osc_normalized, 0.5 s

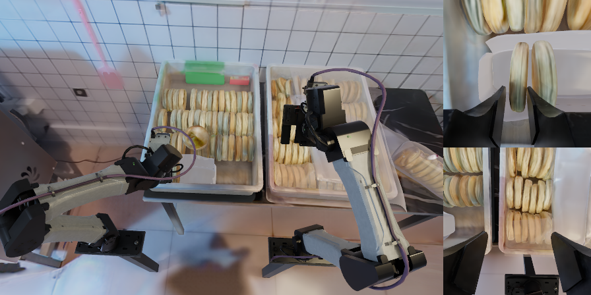R 261 -257 298, 70 0 -72, 1 -100 0, 83. L 225 158 84, 66 2 -75, 1 -100 -2, 28. Camera -159 -44 922, 51 1 -86, 4 -100 2

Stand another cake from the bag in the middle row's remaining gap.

[0.000, 0.000, 0.000, 0.001, -0.004, 0.000, -0.93, -0.001, 0.000, 0.005, 0.003, 0.005, 0.009, 0.59]
